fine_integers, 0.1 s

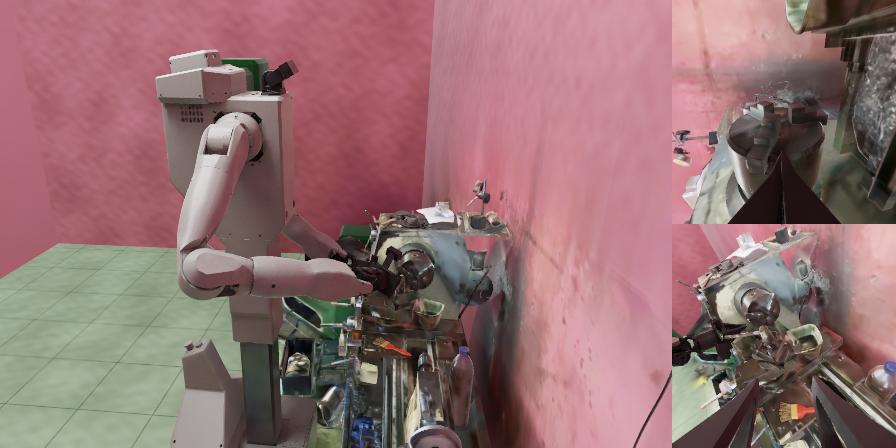R 500 -190 319, 40 85 -35, 82 -50 -27, 44. L 493 186 154, 98 2 -21, -21 0 -98, 0. Base. Head 5 60. Camera 500 -1634 1024, -12 93 -34, 99 12 0
50045,-19025,31895,-19221,-8462,-11094,4444,49286,18607,15434,-13709,13467,-10852,0,0,0,0,890,10506

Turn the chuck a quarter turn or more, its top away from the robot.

50045,-19025,31894,-19223,-8461,-11089,4494,49384,18480,15384,-13729,13536,-10913,0,-13,9,0,890,10510
